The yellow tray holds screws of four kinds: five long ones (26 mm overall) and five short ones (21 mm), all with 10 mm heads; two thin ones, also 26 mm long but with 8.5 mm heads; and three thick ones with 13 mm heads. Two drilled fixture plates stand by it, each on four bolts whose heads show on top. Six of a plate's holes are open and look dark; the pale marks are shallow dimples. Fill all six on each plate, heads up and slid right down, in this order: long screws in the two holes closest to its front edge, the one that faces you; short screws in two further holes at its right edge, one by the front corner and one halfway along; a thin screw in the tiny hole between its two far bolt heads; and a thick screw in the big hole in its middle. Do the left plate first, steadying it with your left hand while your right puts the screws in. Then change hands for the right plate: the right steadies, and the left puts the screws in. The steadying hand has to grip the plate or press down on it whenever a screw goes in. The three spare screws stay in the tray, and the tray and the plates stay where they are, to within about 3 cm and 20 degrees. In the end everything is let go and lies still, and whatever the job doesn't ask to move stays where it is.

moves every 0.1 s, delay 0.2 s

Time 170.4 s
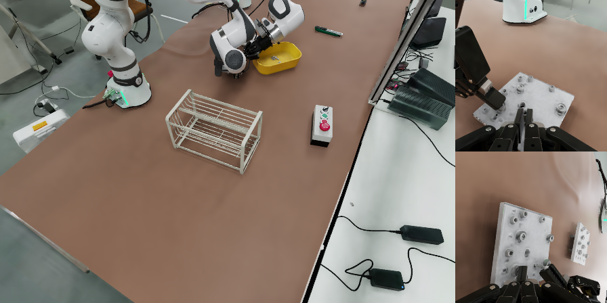C554 R509706531505564577504423564000e437566480 L511704540420555477472499596007e548594650

R496507498 L498504500
R496507498 L499504501
R496507498 L501505501
R496507498 L502505501
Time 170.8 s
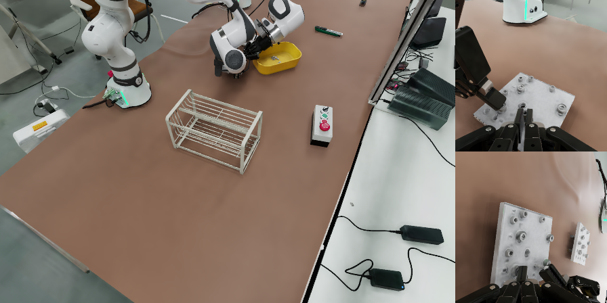C554 R509706531505564577504423564000e437566480 L511704540420555477472499596007e548594650

R496507498 L502505501
R496507498 L502505501
R496507498 L502505501
R496507498 L502505501
R496507498 L502505501
R496507498 L502505501
R496507498 L502505501
R496507498 L502505501
R496507498 L502505501
R496507498 L502505501
R496507498 L502505501
R496507498 L502505501
R496507498 L501503500
R496507498 L500501500
R496507498 L501499500
R496507498 L501498500
R496507498 L502498501
R496507498 L502499501
R496507498 L502500500
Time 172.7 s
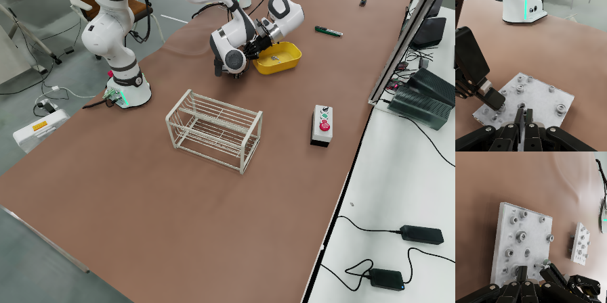C554 R509706531505564577504423564000e437566480 L511704540420555477472499596007e548594650

R496507498
R496507498
R496507498
R496507498
R496507498
R496507498
R496507498
R496507498
R496507498
R496507498
